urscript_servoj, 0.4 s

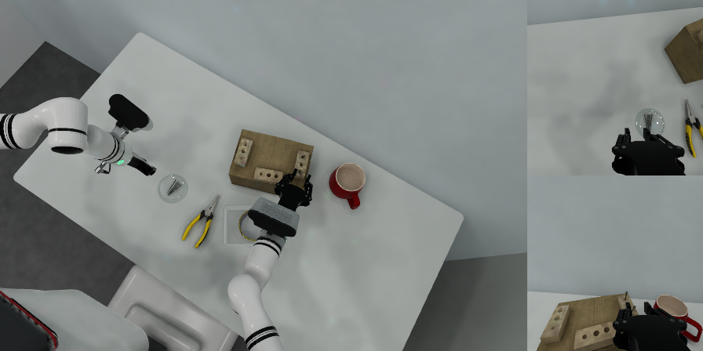R joints 24 98 -144 -84 -41 47 103, 515 -190 157, 92 7 -39, 7 -100 0, 29. L joints -51 -87 130 87 -58 -81 -49, 362 176 113, 15 -2 -99, -17 -99 -1, 29. Camera 258 -222 986, 25 13 -96, 49 -87 1
servoj([0.4177, 1.7173, -2.5217, -1.4606, -0.7077, 0.8126, 1.7933]) # right
rq_move(137) # right
servoj([-0.8868, -1.5260, 2.2703, 1.5192, -1.0166, -1.4210, -0.8495]) # left
rq_move(135) # left

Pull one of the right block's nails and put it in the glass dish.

servoj([0.4271, 1.8602, -2.4976, -1.2006, -0.9940, 0.7554, 2.0191]) # right
rq_move(136) # right
servoj([-0.7052, -1.3625, 2.1568, 1.7160, -1.0007, -1.4506, -0.8690]) # left
rq_move(136) # left
